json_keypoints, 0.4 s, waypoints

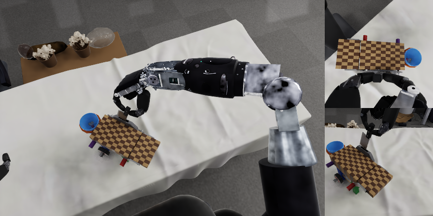R 398 -18 230, -20 42 -88, 74 66 14, 12, tips 27 24 141, 16 59 139, 2 26 75, -14 30 76, -32 34 79. L 474 379 134, 79 -13 -60, 61 5 79, 35, tips -16 19 141, -5 77 137, 6 33 70, 22 35 69, 39 39 70. Camera 125 -7 764, 41 -18 -89, -39 -92 1
{"right": {"points": [422.9, -68.5, 336.3, 386.5, -28.0, 228.1, 410.2, -7.0, 232.7], "thumb": [27.3, 24.5, 141.4], "index": [15.9, 59.0, 139.2], "middle": [1.8, 26.4, 74.6], "ring": [-14.4, 29.7, 76.1], "little": [-31.7, 33.5, 78.7]}, "left": {"points": [379.6, 394.2, 205.7, 491.2, 379.8, 155.6, 457.5, 377.3, 111.7], "thumb": [-15.6, 18.6, 141.4], "index": [-5.4, 77.3, 137.0], "middle": [5.7, 33.0, 69.5], "ring": [22.1, 34.6, 68.6], "little": [38.7, 38.8, 69.5]}}

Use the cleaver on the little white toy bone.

{"right": {"points": [424.3, -69.1, 329.4, 391.9, -25.1, 222.1, 406.7, -11.9, 224.9], "thumb": [27.3, 24.0, 141.6], "index": [15.9, 59.1, 139.2]}, "left": {"points": [379.7, 394.0, 205.7, 492.7, 379.8, 157.4, 455.9, 377.1, 109.7], "thumb": [-15.6, 18.7, 141.3], "index": [-5.4, 77.2, 137.0]}}
